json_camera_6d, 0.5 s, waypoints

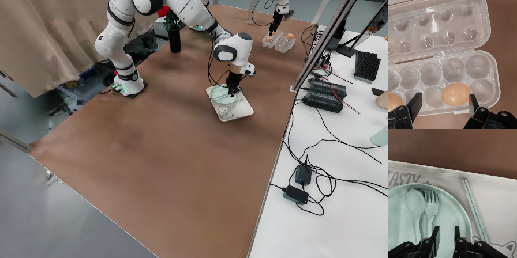R 236 -222 1034, 1 59 81, 43 73 -54, 24. L 674 -822 1395, 7 55 83, -69 63 -35, 70. Camera 778, -2 -58 -82
{"right": {"position": [0.236, -0.222, 1.034], "rotation": [0.904, -0.348, 0.247, 0.427, 0.726, -0.539], "gripper": 0.024}, "left": {"position": [0.674, -0.822, 1.395], "rotation": [0.720, 0.550, -0.423, -0.690, 0.632, -0.353], "gripper": 0.070}}

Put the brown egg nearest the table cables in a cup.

{"right": {"position": [0.220, -0.240, 1.039], "rotation": [0.927, -0.315, 0.204, 0.374, 0.757, -0.535], "gripper": 0.024}, "left": {"position": [0.737, -0.846, 1.412], "rotation": [0.400, 0.767, -0.501, -0.906, 0.414, -0.089], "gripper": 0.070}}
